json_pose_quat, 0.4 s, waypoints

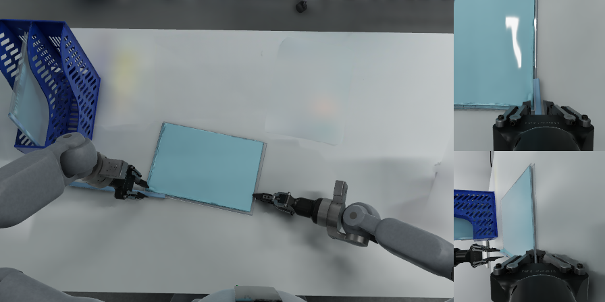R 349 -27 9, 28 88 -39, -12 -37 -92, 5. L 347 278 22, -6 -41 -91, -99 15 0, 23. Camera 94 48 1249, 30 1 -96, 3 -100 0
{"right": {"position": [0.349, -0.027, 0.009], "rotation": [0.546, -0.824, 0.129, -0.083], "gripper": 0.005}, "left": {"position": [0.347, 0.278, 0.022], "rotation": [0.161, 0.636, -0.741, 0.141], "gripper": 0.023}}

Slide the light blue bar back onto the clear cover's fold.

{"right": {"gripper": 0.000}, "left": {"position": [0.345, 0.276, 0.020], "rotation": [0.159, 0.652, -0.727, 0.144], "gripper": 0.021}}
